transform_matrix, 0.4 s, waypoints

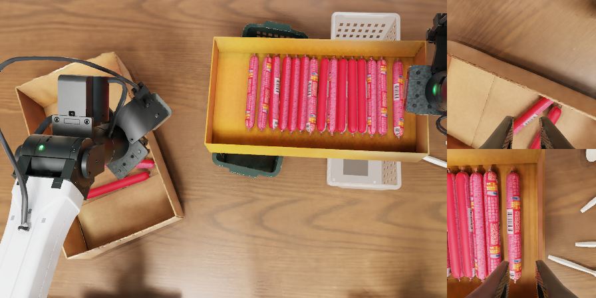R 386 -255 198, 33 -1 -94, -6 -100 -1, 20. L 324 219 171, 36 -7 -93, -70 -68 -22, 20. Camera 144 -3 875, 21 9 -97, 2 -100 -9
right matrix: 0.940 -0.064 0.335 0.386 -0.064 -0.998 -0.009 -0.255 0.335 -0.013 -0.942 0.198; gripper: 0.020
left matrix: 0.613 -0.701 0.365 0.324 -0.733 -0.677 -0.071 0.219 0.297 -0.224 -0.928 0.171; gripper: 0.020

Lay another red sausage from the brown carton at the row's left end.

right matrix: 0.940 -0.064 0.337 0.386 -0.064 -0.998 -0.010 -0.255 0.336 -0.012 -0.942 0.198
left matrix: 0.227 -0.899 0.373 0.230 -0.939 -0.304 -0.162 0.309 0.259 -0.314 -0.913 0.142
